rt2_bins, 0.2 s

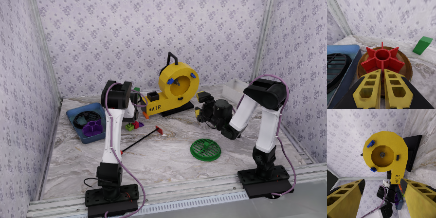R 345 -109 175, 95 30 0, 0 0 -100, 71. L 540 252 52, 88 31 -37, 33 -94 -2, 4. Camera -735 226 941, 80 -13 -58, -16 -99 0

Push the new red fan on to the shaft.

0 128 128 128 128 128 128 57 122 128 149 132 130 126 255
